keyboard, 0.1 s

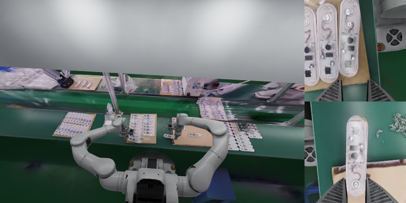R 252 1182 557, 1 100 0, 12 0 99, 34. L -243 1223 551, 0 100 0, -19 0 -98, 44. Camera 1255, 1 76 65, 100 -2 0

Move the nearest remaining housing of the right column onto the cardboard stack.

R> d15 s1 q1 x10 L> z2
